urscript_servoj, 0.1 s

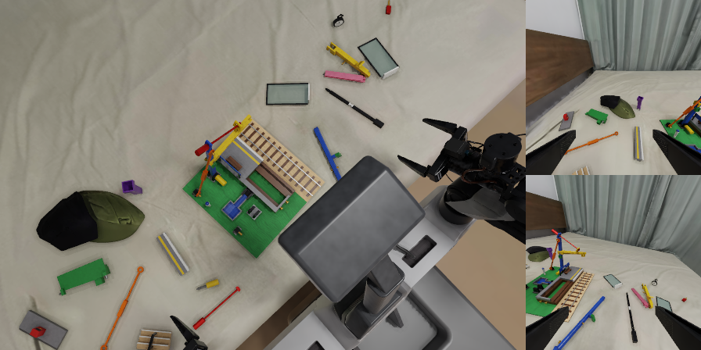R joints -5 18 -5 -3 12 -14, 164 -312 274, 87 12 -48, 22 -96 16, 94. L joints 27 39 -7 -22 -19 3, 220 367 284, 87 11 -47, 12 -99 -3, 90. Camera 207 104 1060, 15 -14 -98, -67 -74 0
servoj([-0.0949, 0.3071, -0.0895, -0.0493, 0.2038, -0.2485]) # right
rq_move(0) # right
servoj([0.4672, 0.6758, -0.1176, -0.3816, -0.3398, 0.0562]) # left
rq_move(12) # left

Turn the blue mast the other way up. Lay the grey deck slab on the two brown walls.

servoj([-0.1182, 0.4443, -0.1153, -0.0858, 0.2559, -0.3211]) # right
servoj([0.5423, 0.9136, -0.1326, -0.5034, -0.3770, 0.0918]) # left
rq_move(33) # left
